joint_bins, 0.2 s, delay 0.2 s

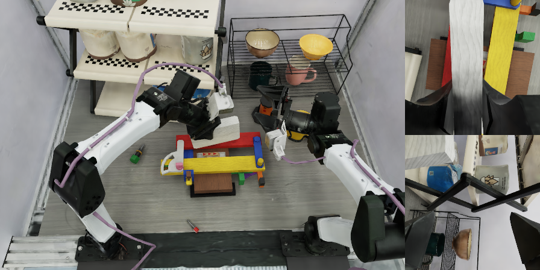R joints 3 69 41 13 -62 -98, 341 -145 263, 39 91 -11, 14 6 99, 103. L joints -38 96 86 -42 27 33, 292 -2 199, 14 -70 -70, -98 -17 -3, 28. Camera -193 21 953, 53 0 -85, -2 -100 -1

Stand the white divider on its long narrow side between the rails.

129 126 124 130 129 128 255 129 127 129 128 129 127 0
